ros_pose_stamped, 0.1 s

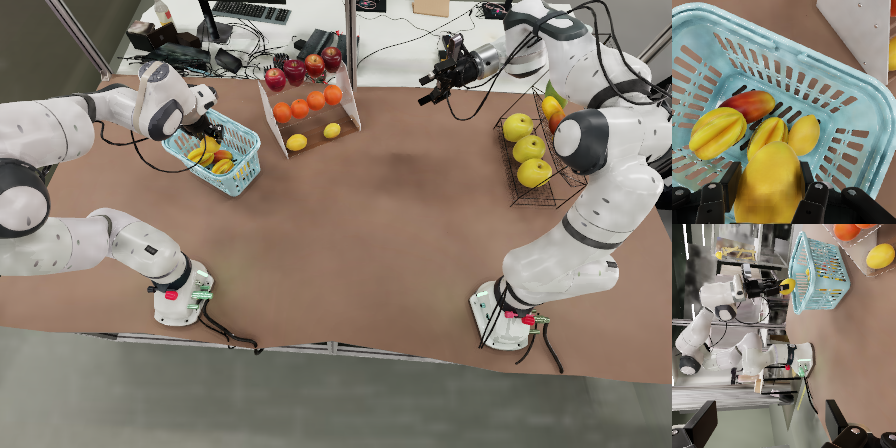R 511 -202 407, -41 88 -25, 18 -20 -96, 89. L 425 469 243, 25 1 -97, -6 -100 -2, 55. Camera -286 2 1112, 44 2 -90, 7 -100 1
right_pose: {position: {x: 0.5112, y: -0.2020, z: 0.4067}, orientation: {x: -0.765, y: -0.202, z: 0.111, w: 0.601}}
right_gripper: {position: 0.0891}
left_pose: {position: {x: 0.4247, y: 0.4688, z: 0.2427}, orientation: {x: -0.992, y: 0.029, z: -0.124, w: 0.008}}
left_gripper: {position: 0.0546}

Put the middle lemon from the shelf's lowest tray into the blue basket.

right_pose: {position: {x: 0.5109, y: -0.2021, z: 0.4069}, orientation: {x: -0.766, y: -0.203, z: 0.111, w: 0.600}}
right_gripper: {position: 0.0893}
left_pose: {position: {x: 0.4572, y: 0.4570, z: 0.2164}, orientation: {x: -0.993, y: 0.024, z: -0.113, w: 0.003}}
left_gripper: {position: 0.0143}
